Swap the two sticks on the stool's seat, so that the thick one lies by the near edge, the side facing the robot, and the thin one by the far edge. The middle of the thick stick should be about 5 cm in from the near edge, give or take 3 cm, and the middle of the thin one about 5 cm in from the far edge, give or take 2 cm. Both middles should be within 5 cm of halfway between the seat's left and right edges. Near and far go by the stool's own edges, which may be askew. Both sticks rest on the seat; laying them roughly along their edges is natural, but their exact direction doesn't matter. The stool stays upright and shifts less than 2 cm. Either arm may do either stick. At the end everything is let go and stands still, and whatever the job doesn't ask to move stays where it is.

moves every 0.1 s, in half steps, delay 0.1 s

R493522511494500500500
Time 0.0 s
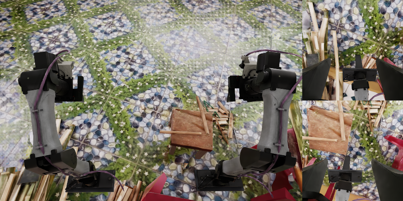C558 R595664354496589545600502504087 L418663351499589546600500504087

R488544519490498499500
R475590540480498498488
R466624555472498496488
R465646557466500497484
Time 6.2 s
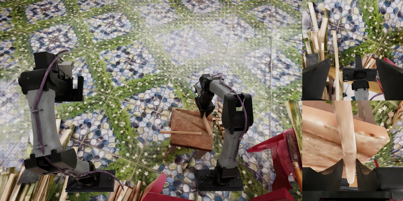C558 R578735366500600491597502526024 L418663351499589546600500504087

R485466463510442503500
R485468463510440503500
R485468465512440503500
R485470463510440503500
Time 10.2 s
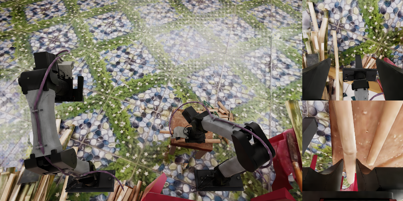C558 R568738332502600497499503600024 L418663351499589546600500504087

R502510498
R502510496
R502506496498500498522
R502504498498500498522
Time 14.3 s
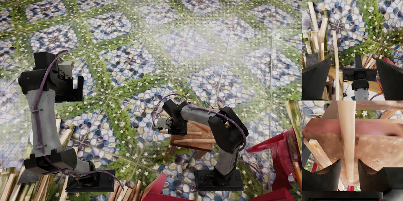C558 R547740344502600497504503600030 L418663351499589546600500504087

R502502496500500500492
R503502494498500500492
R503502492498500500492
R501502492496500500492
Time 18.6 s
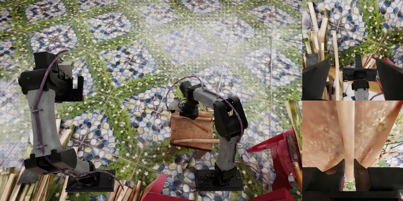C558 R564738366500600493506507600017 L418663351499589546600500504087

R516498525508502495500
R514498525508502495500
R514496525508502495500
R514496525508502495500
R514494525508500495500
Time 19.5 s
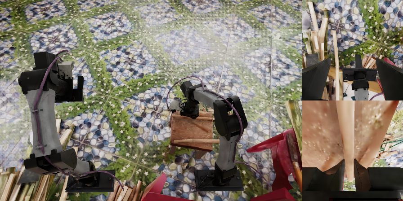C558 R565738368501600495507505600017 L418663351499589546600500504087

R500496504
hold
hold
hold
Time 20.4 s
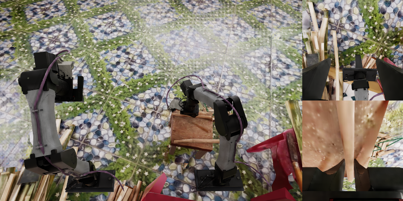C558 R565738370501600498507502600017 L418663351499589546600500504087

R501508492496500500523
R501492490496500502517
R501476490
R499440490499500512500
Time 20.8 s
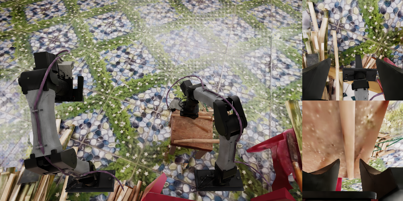C558 R566738369502600496507504600038 L418663351499589546600500504087

R495406492504500524500
R487378489511500537506
R477364488514500549506
R472376476512498553500
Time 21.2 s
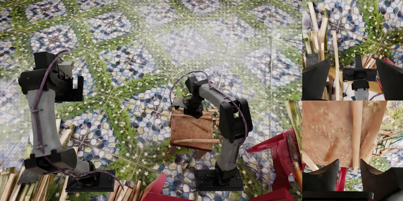C558 R567724367492600495508505600044 L418663351499589546600500504087

R469396468510498553500
R469424468508496546500
R469442468505496540500
R474464474500496528500
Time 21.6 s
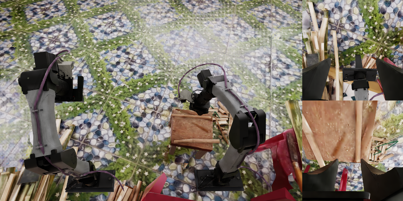C558 R566711364472596501508502600044 L418663351499589546600500504087

R478480478499496518500
R483486483499496512500
R487488485501498510500
R489488485501498510500
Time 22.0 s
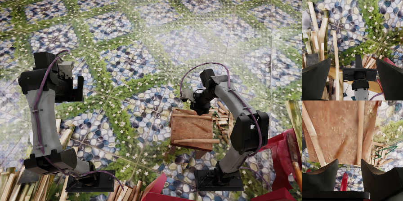C558 R565710363468595500507503600044 L418663351499589546600500504087

R489488485501498508500
R491490485499500508500
R495496488
R497502492
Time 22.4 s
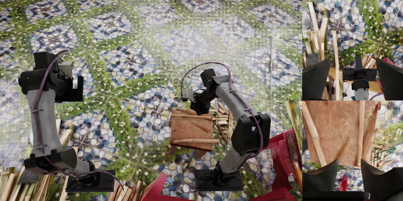C558 R563708362464593500506502600044 L418663351499589546600500504087

R500502496
R502500498
hold
hold
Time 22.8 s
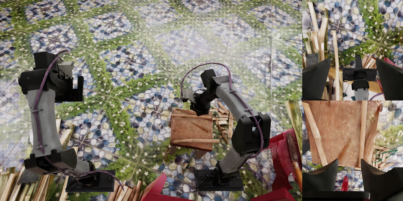C558 R563709361463593500506503600044 L418663351499589546600500504087

hold
hold
hold
hold
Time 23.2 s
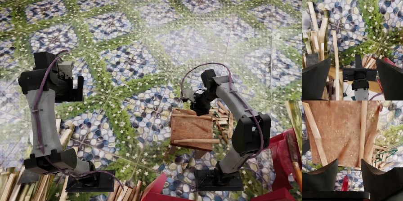C558 R563709361463593499506503600044 L418663351499589546600500504087

hold
hold
hold
hold
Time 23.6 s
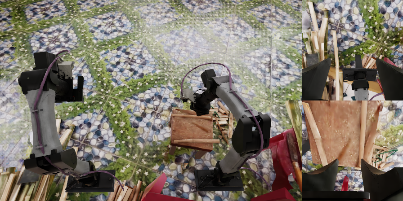C558 R563709361463593499506503600044 L418663351499589546600500504087

hold
hold
hold
hold
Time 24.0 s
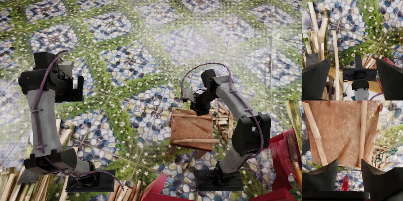C558 R563709361463593499506503600044 L418663351499589546600500504087

done
